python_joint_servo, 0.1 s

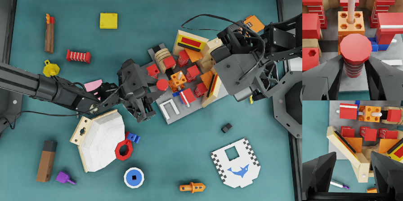R joints -5 -23 25 2 67 -39, 22 -160 232, -2 33 -94, 85 51 16, 43. L joints -5 17 35 -54 -31 33, 30 -27 75, 32 -81 -49, -92 -40 6, 24. Camera -158 14 784, 21 -3 -98, 0 -100 3
right.servo_j([-0.093, -0.395, 0.437, 0.032, 1.163, -0.688])
right.gripper.move(0.043)
left.servo_j([-0.092, 0.292, 0.607, -0.950, -0.548, 0.575])
left.gripper.move(0.024)

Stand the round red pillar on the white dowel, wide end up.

right.servo_j([-0.091, -0.375, 0.448, 0.029, 1.159, -0.686])
left.servo_j([-0.056, 0.298, 0.628, -0.951, -0.554, 0.566])
left.gripper.move(0.000)
